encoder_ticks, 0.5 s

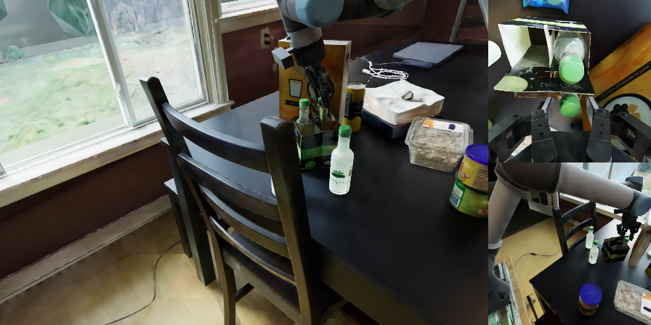R joints -194 -52 72 -109 -108 -87, 720 -120 167, -10 -30 -95, 96 -29 -1, 42. Camera 96 396 482, 77 -34 -53, -45 -89 -8
-159,1462,2862,809,820,1058,42

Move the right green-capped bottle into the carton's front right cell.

-160,1465,2868,798,820,1057,0
